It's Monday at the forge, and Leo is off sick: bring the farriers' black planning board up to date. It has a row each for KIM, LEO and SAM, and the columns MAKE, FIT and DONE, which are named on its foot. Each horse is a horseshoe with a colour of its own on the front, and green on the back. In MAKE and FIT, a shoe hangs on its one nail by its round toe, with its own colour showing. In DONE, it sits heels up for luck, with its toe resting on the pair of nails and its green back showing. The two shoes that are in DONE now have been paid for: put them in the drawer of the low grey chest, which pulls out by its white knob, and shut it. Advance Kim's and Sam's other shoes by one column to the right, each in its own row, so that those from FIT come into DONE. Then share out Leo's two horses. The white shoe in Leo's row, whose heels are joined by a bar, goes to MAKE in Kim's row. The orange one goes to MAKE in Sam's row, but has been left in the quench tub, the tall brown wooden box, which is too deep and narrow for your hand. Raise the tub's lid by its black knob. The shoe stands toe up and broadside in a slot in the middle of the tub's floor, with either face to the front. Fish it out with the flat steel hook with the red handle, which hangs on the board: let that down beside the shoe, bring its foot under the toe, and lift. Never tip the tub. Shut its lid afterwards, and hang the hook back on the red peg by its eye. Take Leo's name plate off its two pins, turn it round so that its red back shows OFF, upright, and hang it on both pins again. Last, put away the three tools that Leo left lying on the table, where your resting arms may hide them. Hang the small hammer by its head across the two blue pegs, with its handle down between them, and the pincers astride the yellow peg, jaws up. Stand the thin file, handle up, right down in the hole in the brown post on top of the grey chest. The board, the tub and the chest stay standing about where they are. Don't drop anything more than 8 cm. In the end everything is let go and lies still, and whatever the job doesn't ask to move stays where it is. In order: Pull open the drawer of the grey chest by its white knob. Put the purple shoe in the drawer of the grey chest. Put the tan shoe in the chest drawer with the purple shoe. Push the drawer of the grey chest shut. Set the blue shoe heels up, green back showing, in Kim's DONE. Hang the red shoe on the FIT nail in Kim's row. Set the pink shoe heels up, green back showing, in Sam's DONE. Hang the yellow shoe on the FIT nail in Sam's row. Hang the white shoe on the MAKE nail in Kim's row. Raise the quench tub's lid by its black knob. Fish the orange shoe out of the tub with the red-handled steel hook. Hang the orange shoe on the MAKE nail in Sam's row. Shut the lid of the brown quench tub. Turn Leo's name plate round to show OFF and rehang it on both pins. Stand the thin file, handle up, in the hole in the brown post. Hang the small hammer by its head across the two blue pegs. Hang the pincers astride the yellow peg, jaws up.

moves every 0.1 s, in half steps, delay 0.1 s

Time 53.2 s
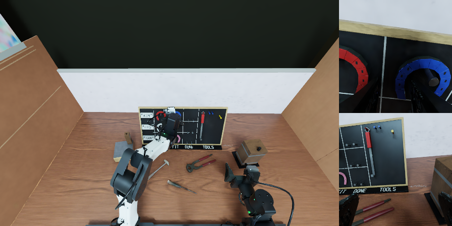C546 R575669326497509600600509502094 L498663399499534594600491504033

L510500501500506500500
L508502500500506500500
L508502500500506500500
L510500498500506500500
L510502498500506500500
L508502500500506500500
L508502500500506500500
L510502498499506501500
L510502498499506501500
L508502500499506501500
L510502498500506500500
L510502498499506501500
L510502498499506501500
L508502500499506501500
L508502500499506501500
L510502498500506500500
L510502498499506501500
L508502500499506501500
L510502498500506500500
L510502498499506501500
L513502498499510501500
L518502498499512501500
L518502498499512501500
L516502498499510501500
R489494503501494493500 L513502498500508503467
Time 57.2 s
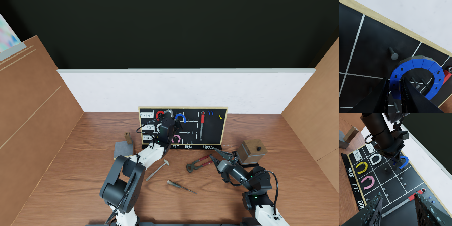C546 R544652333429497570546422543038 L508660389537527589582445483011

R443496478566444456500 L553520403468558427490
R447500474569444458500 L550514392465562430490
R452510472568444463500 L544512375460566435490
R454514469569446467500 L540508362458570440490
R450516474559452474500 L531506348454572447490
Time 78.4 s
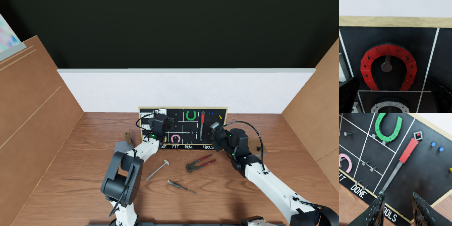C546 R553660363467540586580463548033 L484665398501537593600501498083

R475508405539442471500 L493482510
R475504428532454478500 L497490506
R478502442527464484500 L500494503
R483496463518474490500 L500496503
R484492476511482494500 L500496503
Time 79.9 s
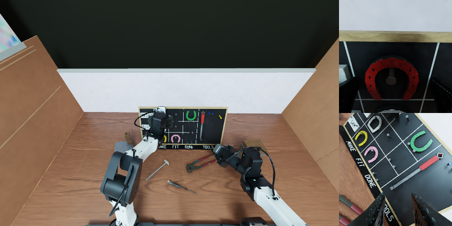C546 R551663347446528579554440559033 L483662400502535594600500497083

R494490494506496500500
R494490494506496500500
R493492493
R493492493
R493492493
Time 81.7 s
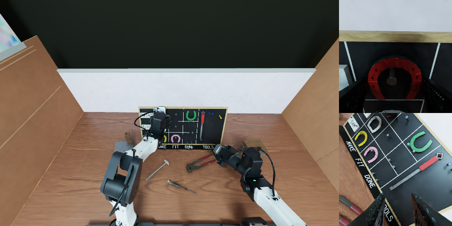C546 R551663346446528579554439558033 L483662400502535594600500498061

R494492494
R494492494 L503472491504500499490
R494494494 L504446487507500499490
R494494494 L504434479506498497490
R494494494 L504424470507498496490
R494494494 L507412456511498494490
R494494494 L507408448513498493490
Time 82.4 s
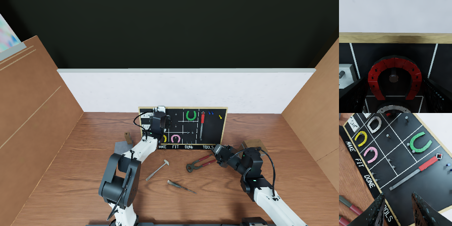C546 R551663346446528580554439558033 L483659398502536593600501498061

R494494494 L531424452507498496490
R494494494 L553448460
R493494496 L589464469499498499490
R496498499 L610460474
R499498499 L596478493504494496490
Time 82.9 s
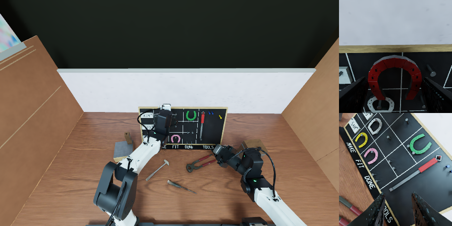C546 R550662346445527579553438558033 L491651392504536593600502495061

L569510506501490496490
L527532515499488499490
L504528516500488497490
L497506509504492496490
L500492500504494496490
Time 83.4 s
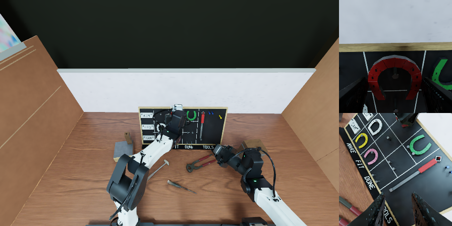C546 R550662346445526579553438558033 L505653394504536593600502495061

L501490496503494497490
L501492496503494497490
L501492496503494497490
L501492496503496497490
L501492496
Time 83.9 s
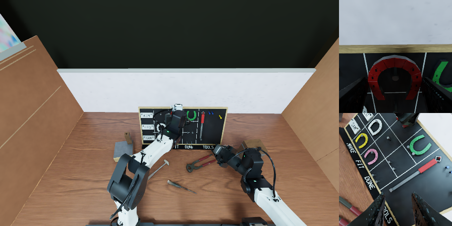C546 R550662346445526579553438558033 L505653394503536593600502496061

L501492496
L503494494
L503494494
L501494496
L499496496
L499496496
L500496494
L501496496
L499496496
L499496496
L500496494
L500496494
L499496496
L499496496
L499496496
L501496496
L501496496
L499496496
L499496496
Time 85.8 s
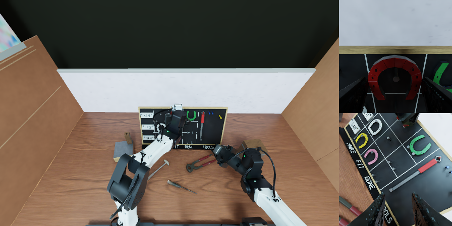C546 R550662346445526579553438558033 L505653394503535594600501497061

L500496497
L500510506
L499522513501498501490
L500540520500498506490
L500554520499500507490
L497552517497500509490
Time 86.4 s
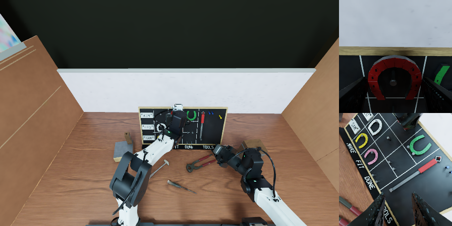C546 R550662346445526579553438558033 L506655397503533594600500497061

L493548510496500507490
L490536504496500507490
L489528500496500507490
L486526497494500506490
L487526496494500506490
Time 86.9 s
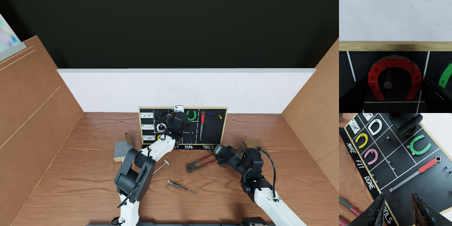C546 R550662346445526579553438558033 L507658399503532595600501496061

L487526496494500506490
L489526497494500506490
L489526497494500506490
L490526496494500506490
L489526497494500506490
L489526497494500506490
L489526497494500506490
L490526496494500506490
L490526496494500506490
L490524496494500506490
L491522497496500504490
L491522497496500504490
L491522497496500504490
L493522496496500504490
L493520496496500504490
L494516497
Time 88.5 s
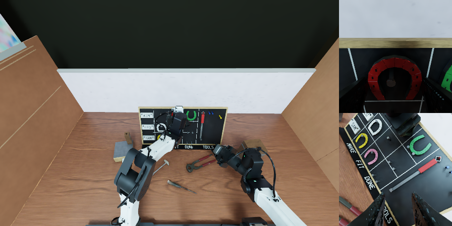C546 R550662346445526579553438558033 L506660399503532595600502497061

L494512497
L494512497
L494512497
L494510497
L494510497
L497506497
L499504499
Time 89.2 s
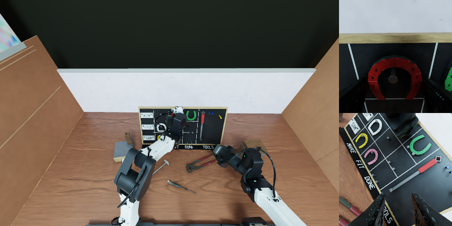C546 R550662346445526579553438558033 L506661399502533594600502497061

L499504499
L499504499499500501521
L499504499499500501521
L499504499499500501517
L499504499
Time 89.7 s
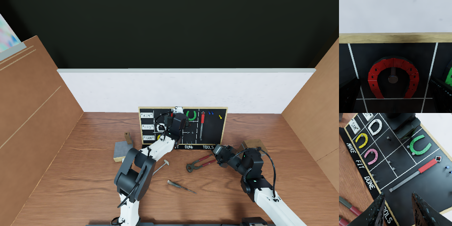C546 R550662346445526579553438558033 L506661399502533594600503497081

L499504499
L499504499
L501488476501500499500
L505470455503500494500
L502476438
L499470432507498493500
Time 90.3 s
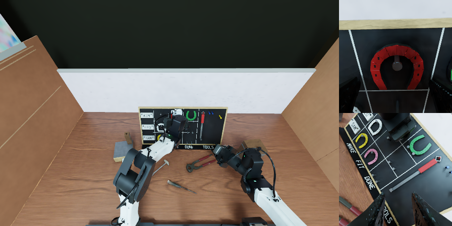C546 R550662346445526579553438558033 L504664396501536593600504497081

L504526433503498491480
L505582441501496490480
L498620434497494489467
L492634425494494489476
L482636415491494489482
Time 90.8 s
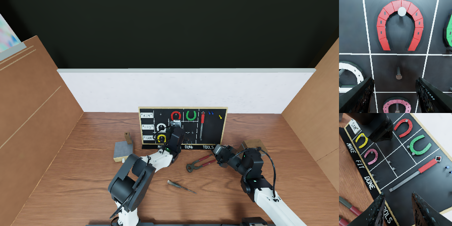C546 R550662346445526579553438558033 L503674384503532595600499498043

L477630410493494487491
L477604441494494489500
L481588473494494492500
L492556506496496493500
L499534518497498494500
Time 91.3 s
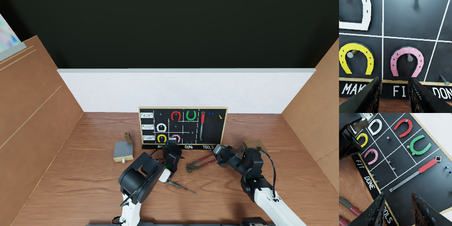C546 R550662346445526579553438558033 L499696372502534594600495500030

L502512518
L507494518503500491500
L513486515506500491500
L513484513504500493500
L511488511504500493500
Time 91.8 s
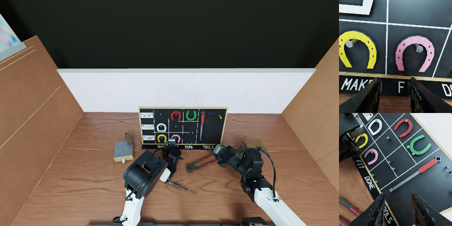C546 R550662346445526579553438558033 L497701373501536593600495501030

L511488511503500491500
L511488511503502491500
L511488511503502491500
L511488511503500494500
L511488511503500494500
L511488511504500493500
L513490510503500491500
L513490510501500493500
L513490510501502493500
L513490510503502494500
L511490508503500494500
L510490510501500493500
L511490508501500493500
L511490508501502493500
L511490508503500494500
L511490508503500494500
L510490510503500494500
L511490508501502493500
L511490508501502493500
L511490508501500493500
L510490510503500494500
L510490510503500494500
L511490508503500494500
L511490508501500493500
L511490508501500493500
L511490508503500491500
L513488510504502493500
L511490508503502494500
L511490508501500493500
L511490508501500493500
L510490510501500493500
L511490508503502494500
L511490508503502494500
L511490508501500493500
L510490510501500493500
L510490510503500494500
L511490508503500494500
L511490508501500493500
L511490508501500493500
L511490508501500493500
L511490508503502494500
L511490508503502494500
L511490508501500493500
L511490508501500493500
L510490510501500493500
L511490508503502494500
L511490508503502494500
L511490508503500494500
L511490508501500493500
L510490510501500493500
L511490508501500493500
L511490508503502494500
L513488510503502494500
L511490508503500494500
L511490508501500493500
L510490510501500493500
L511492520504500493500
L512496531504502493500
L512502545503500494500
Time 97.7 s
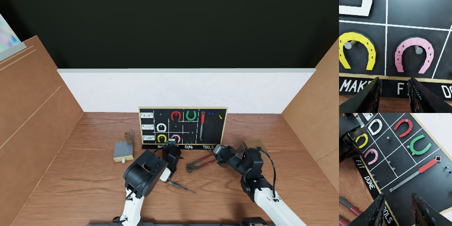C546 R550662346445526579553438558033 L498701373501536593600495501030

L510504555503502494500
L513500549503502494500
L512502539
L513500532
L513500530
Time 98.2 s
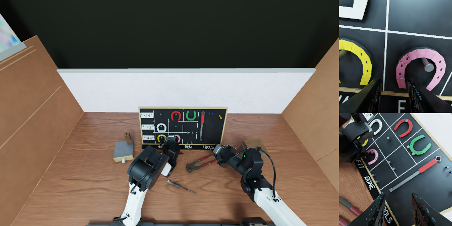C546 R550662346445526579553438558033 L497703382500535594600493503030

L512498523
L510496515
L511496511
L510496510
L510496510
L510496510
L510496510
L510498510
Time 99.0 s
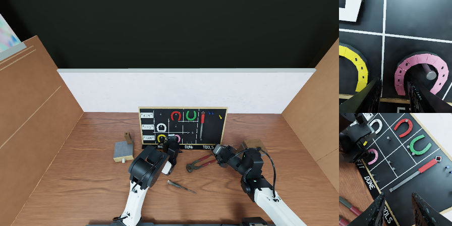C546 R550662346445526579553438558033 L498703384500534594600492502030

L507496507
L504498504
hold
hold
L503498503
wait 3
R492496500504494499500 L501500501500500500470
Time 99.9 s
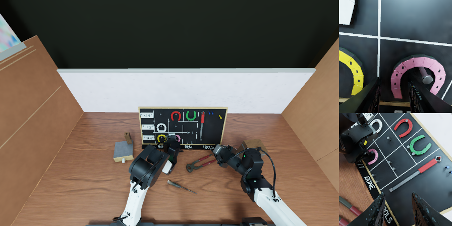C546 R550662346445526579553438558033 L499703385501534594600492501030

R486492500510488496500 L501500501500500500470
R470486496524474490500 L503474497503500497489
R459484490532462487500 L508446494507498496489
R447488479542452483500 L507436484507498496489
R442494468548444480500 L507426479508498491490
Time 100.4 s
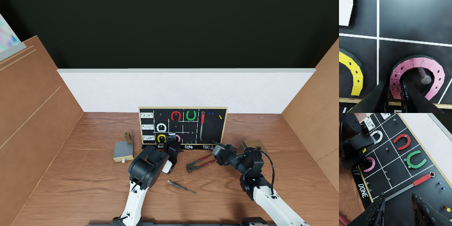C546 R546657346437516576544427552033 L499702385502536593600493501011

R442502457552442475500 L505420463510500487490
R443504450553440474500 L507426448507502484490
R449508441558442475500 L515448450503510472490
R453510434559442477500 L524462462500516458490
R457520430556444477500 L538474467494526441490
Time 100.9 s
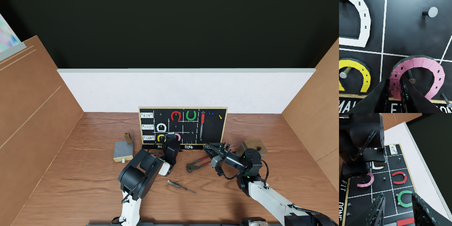C546 R537653340415500553517405528033 L499693379506534594599487499011

R460522430556446477500 L549474467492532428490
R454524441549454481500 L551458466489536419490
R446522450541462487500 L553450460485540415490
R447518471525476491500 L556440449481544414490
R455514489513488496500 L557436439479548415490
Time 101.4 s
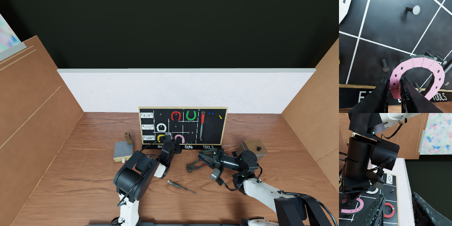C546 R528654330403497525502400496033 L507691375536532588584448484011

R472508500506496497500 L553434426472552420490
R486502509 L549434416470556422490
R494498514 L543432405465558427490
R496494513 L539432395461562431490
R496494513 L529436382456566440490
